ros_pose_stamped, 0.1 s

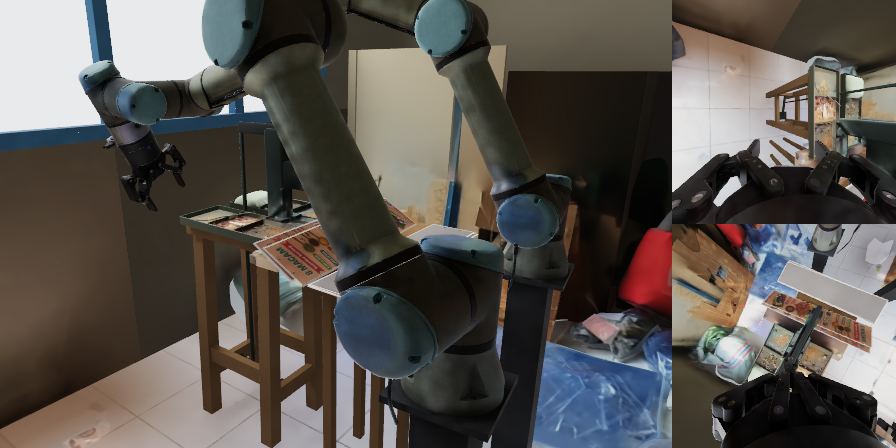R 655 -176 363, -4 -22 -97, -40 90 -18, 1. L 735 175 139, 2 -46 -89, -8 -89 46, 87. Camera -206 924 421, 52 -81 -29, -84 -54 0
right_pose: {position: {x: 0.6554, y: -0.1759, z: 0.3634}, orientation: {x: 0.199, y: -0.974, z: 0.104, w: 0.043}}
right_gripper: {position: 0.0015}
left_pose: {position: {x: 0.7346, y: 0.1751, z: 0.1392}, orientation: {x: 0.971, y: -0.035, z: 0.019, w: 0.237}}
left_gripper: {position: 0.0873}

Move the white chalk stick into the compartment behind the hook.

right_pose: {position: {x: 0.6542, y: -0.0992, z: 0.3579}, orientation: {x: 0.084, y: -0.978, z: 0.189, w: 0.028}}
right_gripper: {position: 0.0000}
left_pose: {position: {x: 0.7027, y: 0.2398, z: 0.1614}, orientation: {x: 0.959, y: -0.024, z: 0.046, w: 0.280}}
left_gripper: {position: 0.0875}
